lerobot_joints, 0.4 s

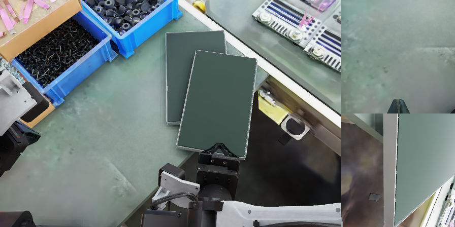R joints 86 101 57 -51 49 6, 143 -48 70, 74 -11 -66, 65 -8 75, 85. L joints 2 50 57 -78 19 44, 162 261 196, 32 -31 -89, -71 -71 0, 0. Camera -4 -1 697, 38 6 -92, 2 -100 -6
{"right_j1.pos": 86.4, "right_j2.pos": 101.3, "right_j3.pos": 56.6, "right_j4.pos": -50.7, "right_j5.pos": 48.6, "right_j6.pos": 6.1, "right_grip.pos": 87, "left_j1.pos": 1.9, "left_j2.pos": 49.5, "left_j3.pos": 56.5, "left_j4.pos": -78.1, "left_j5.pos": 19.0, "left_j6.pos": 43.6, "left_grip.pos": 0}

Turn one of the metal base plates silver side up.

{"right_j1.pos": 79.5, "right_j2.pos": 103.6, "right_j3.pos": 53.7, "right_j4.pos": -38.5, "right_j5.pos": 48.6, "right_j6.pos": -2.6, "right_grip.pos": 86, "left_j1.pos": 1.9, "left_j2.pos": 49.5, "left_j3.pos": 56.5, "left_j4.pos": -78.1, "left_j5.pos": 19.0, "left_j6.pos": 43.6, "left_grip.pos": 0}
